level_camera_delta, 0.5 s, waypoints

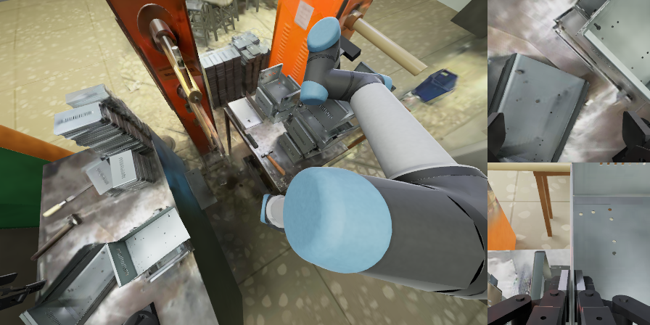R 374 427 531, 58 75 31, 47 0 -88, 3. L -595 466 -166, 1 100 1, 99 -1 -16, 85. Camera 792, 0 93 37, 100 0 0

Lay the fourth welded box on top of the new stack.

R422506674499500501497 L500500500500500500501
